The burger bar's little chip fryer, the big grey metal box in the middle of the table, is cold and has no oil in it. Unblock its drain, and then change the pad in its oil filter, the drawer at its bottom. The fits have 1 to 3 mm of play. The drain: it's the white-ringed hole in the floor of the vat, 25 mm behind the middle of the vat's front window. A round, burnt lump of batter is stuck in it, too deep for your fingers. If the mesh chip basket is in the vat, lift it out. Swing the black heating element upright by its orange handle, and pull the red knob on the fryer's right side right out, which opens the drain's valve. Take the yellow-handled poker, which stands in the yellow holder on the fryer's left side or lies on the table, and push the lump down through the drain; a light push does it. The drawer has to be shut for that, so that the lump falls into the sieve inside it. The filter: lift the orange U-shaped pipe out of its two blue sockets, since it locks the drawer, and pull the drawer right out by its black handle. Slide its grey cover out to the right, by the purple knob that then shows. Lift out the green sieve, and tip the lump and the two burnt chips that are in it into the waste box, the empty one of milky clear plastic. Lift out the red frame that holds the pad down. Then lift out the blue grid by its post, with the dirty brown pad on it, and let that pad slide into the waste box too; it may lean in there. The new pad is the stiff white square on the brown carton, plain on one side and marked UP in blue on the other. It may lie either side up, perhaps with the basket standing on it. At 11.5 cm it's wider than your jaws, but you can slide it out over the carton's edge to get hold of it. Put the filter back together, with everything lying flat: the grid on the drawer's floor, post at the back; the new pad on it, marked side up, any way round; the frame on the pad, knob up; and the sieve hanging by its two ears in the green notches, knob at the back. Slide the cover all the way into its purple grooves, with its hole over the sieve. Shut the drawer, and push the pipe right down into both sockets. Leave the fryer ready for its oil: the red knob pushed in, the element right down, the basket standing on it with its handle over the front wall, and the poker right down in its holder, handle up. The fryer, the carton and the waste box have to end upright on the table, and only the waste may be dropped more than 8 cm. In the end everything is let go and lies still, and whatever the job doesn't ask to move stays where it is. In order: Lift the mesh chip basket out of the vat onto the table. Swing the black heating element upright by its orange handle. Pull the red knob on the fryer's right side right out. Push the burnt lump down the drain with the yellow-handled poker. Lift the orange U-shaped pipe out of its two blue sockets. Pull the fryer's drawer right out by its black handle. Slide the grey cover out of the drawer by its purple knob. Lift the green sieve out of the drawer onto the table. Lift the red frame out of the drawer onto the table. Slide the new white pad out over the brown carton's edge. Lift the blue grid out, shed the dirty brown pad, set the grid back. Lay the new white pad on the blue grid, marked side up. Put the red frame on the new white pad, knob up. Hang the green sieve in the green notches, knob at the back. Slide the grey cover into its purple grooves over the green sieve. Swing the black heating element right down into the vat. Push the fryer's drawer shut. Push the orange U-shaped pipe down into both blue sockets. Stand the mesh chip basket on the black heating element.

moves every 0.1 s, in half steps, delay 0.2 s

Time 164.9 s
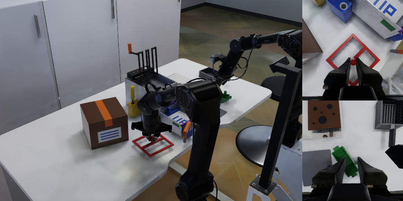C531 R582673571479594528576497565030 L503682479508593537599497486014

R534492508502498504500 L526438552502496501490
R532492507 L531436556
R522492504 L536444559500494500490
R512492501 L540452560500492500490
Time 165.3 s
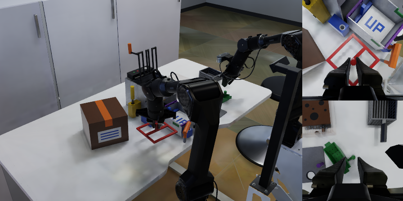C531 R589673573478594528576499565030 L507673488507592537599498486014

R506490499 L541456558500492500490
R506492499 L546466559500492500490
R506490499 L551474563502492501490
R503492500 L550480560502492501490
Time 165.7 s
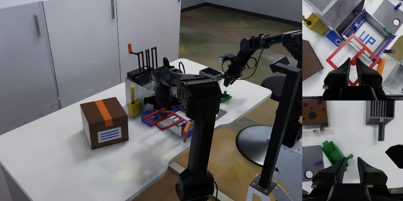C531 R590673574477593528576499565030 L514666498507593537599497489014

R503494500 L549488554502492501490
R501496498 L544490548502494501490
L539492542502494501490
L527490530
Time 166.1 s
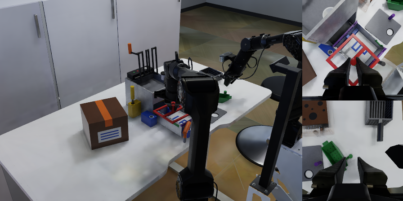C531 R591673574477593529576499565030 L523666507506593537600497492014

L519492524
L514494521
L511496518503496502490
L510496517506496502490
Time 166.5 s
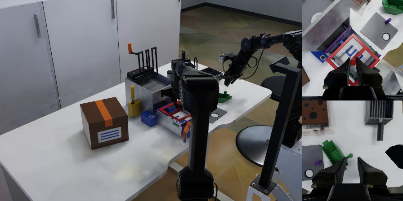C531 R591673573477593528576499565030 L529667511506593536600497493014

L508492519506496502490
L502494517508498503490
L499498514506498502490
L496500512506498502490
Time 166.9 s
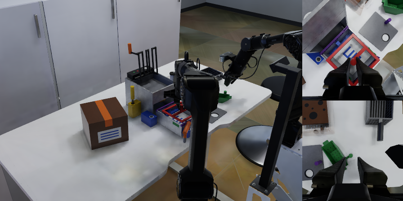C531 R591673573477593528576499565030 L532669513505593535600497494014

L496498509506498502490
L495494506
L495492506
L495490506
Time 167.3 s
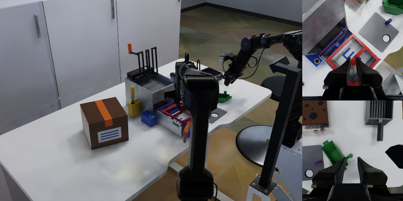C531 R591672574477593528576499565030 L532671514505593536600497494014

L496490505
L496490505
L496490505
L496492502
L499492502
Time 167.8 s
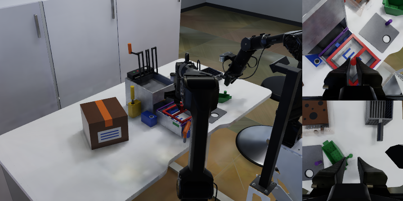C531 R591672574477593528576499565030 L532671514504593537600497494014

L499492502
L499494502
L499494502
L500494500
L500494500
L500496500
hold
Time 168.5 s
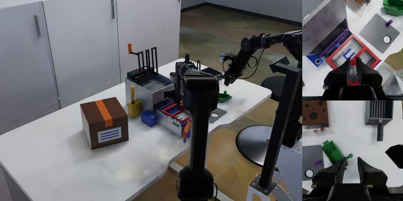C531 R591672574477593528576499565030 L531670514504593538600498495014

hold
hold
L499498502
L497496500
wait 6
L501504498
L500508497
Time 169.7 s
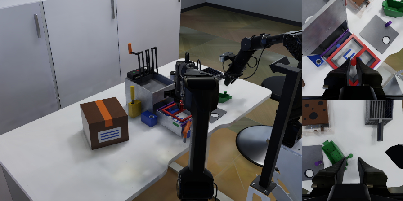C531 R591672574477593528576499565030 L531669514504592538600498495014

L500514497
L500516497
L500520497
L500522497
L500524497
L500524497
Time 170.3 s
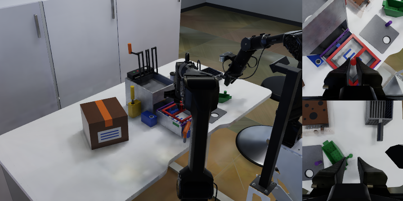C531 R591672574477593528576499565030 L531670514504592539600498495014

L500526497
L500528497
L500532497
L498534499
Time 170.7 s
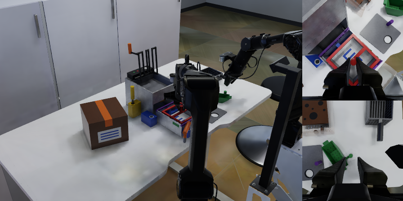C531 R591672574477593528576499565030 L531672514504592539600498495014

L501532498
L501534498
L501536498
L500536497
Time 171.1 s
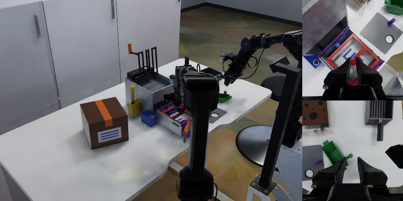C531 R591672574477593528576499565030 L531673514503592540600499495014

L500538497
L501538498
L501536498
L501536498
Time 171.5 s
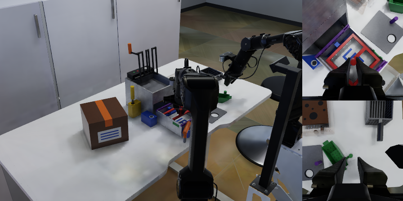C531 R591672574477593528576499565030 L531676514503592540600499495014

L503538500
L503534500
L502530497
L502524497
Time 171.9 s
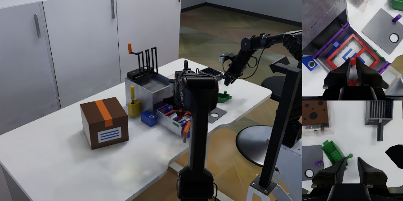C531 R591672574477593528576499565030 L531678515503592540600499495014

L502522497
L502520497
L502520497
L502518497
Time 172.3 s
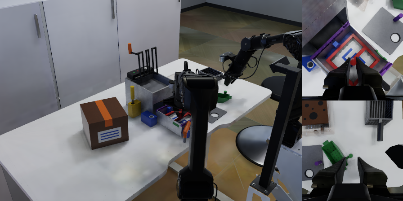C531 R591672574477593528576499565030 L531679515503592540600499495014

L502512497
L501506498
hold
hold
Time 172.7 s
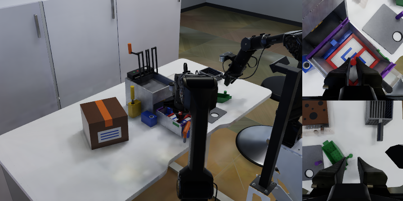C531 R591672574477593528576499565030 L531681514503592538600498495014

R500514497500512500500 L500502500500500500517
R496528495500522500500 L500502500500500500517
R494544495500530500500 L501474488500500500513
R494556498501530498500 L499446474
R496546499500522497500 L499448474
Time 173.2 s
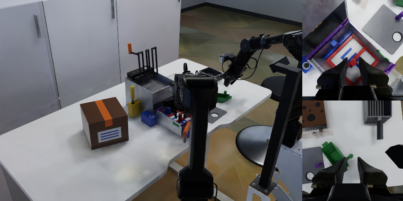C531 R590674573478593530580500560030 L531681514504592539600498495029

R496544502500512497500 L484438468502494501500
R495542506 L468434463503490502500
R498540506 L463438462503490502500
R498536503 L444450458503482502500
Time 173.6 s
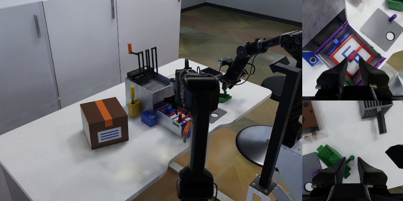C531 R589680573482593533587499549030 L531674511504592540600498495029

R499530502 L429462455506478502500
R499526502 L417468451506474502500
R500522500 L436474465506480502500
R500518497 L441472466509480502500
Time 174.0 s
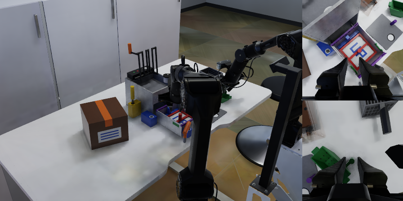C531 R589683575482593533587499549030 L523667506500591543600498503029

R501516496 L437470461510478503500
R501514496 L427466451513474502500
R501514496 L445472464510480503500
R501514496 L447472461510478503500
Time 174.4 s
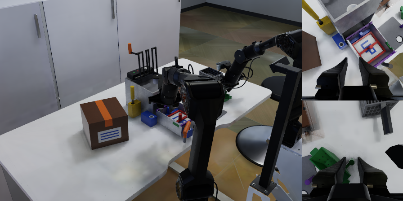C531 R588684575482593533587499549030 L513664499494589545599499515029

R502512497 L445472454512476504500
R501506498 L436470445513472502500
L435470439515470504500
L438472436514470505500
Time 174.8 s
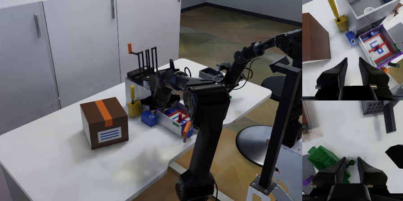C531 R589686574483593532587498550030 L505661493487586549597499526029

L449476445512474504500
L459480454510478503500
R500500500499500502477 L474484471508486503500
R500500500499500502477 L486488485506492502500
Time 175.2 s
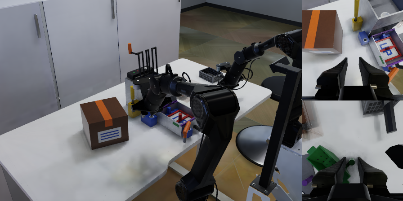C531 R589686574483593532587498550030 L496658484478583551592499540029

R500500500499502502489 L492488494
R500500500500502500495 L495490496
R502500501500502500495 L495490496
R502500501500502500495 L495490496
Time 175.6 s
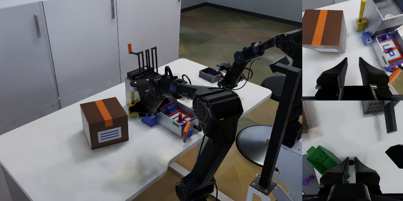C531 R589686574483593532586498550013 L494658482476582552590499543029

L495492496
L498494499
R498474499
R498448499
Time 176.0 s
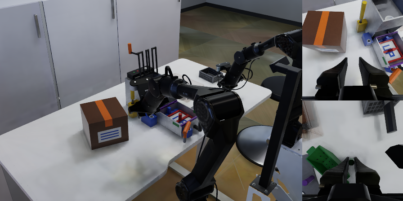C531 R589686574483593532587498550013 L493657481475581553590499544029

R473436490500488500490
R448432483502478501490
R438442479502474501490
R433450470502470501490
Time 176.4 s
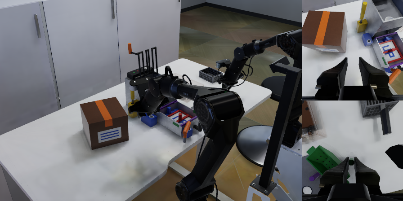C531 R587681574483594531586499551013 L493657481475581553590499544029

R428454463502468501490
R426456459502466501490
R423462453502464501490
R423468450502464501490
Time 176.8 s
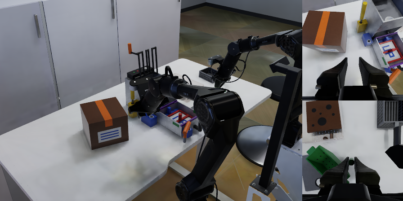C531 R576675570479594528577498564013 L493657481475581553590499544029

R425474449502466501490
R428480446500466500490
R429484442500466500490
R431486441500466500490
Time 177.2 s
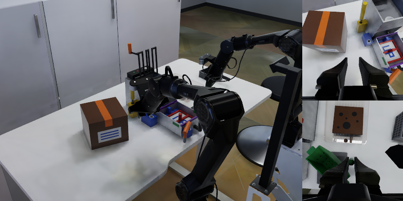C531 R564670562473593524564498577013 L493657481475581553590499544029

R433486435500466500490
R436484432500466500490
R437484431500466500490
R439484427500466500490
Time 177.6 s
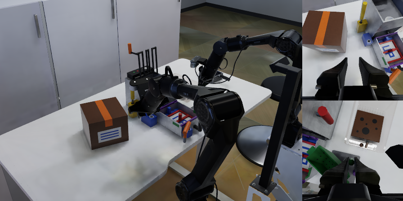C531 R553669553469593519549498587013 L493657481475581553590499544029

R442486424499466502490
R446486422499466502490
R463488445499476502490
R467486443500476500490
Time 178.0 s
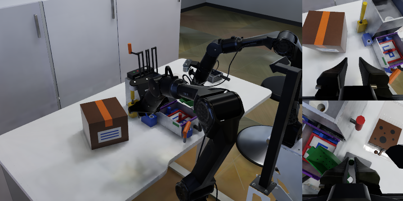C531 R544668542466593513532498595013 L493656481475581553590499544029

R467486440500476500490
R467486438500474500490
R473488450500478500490
R480492457499482502490
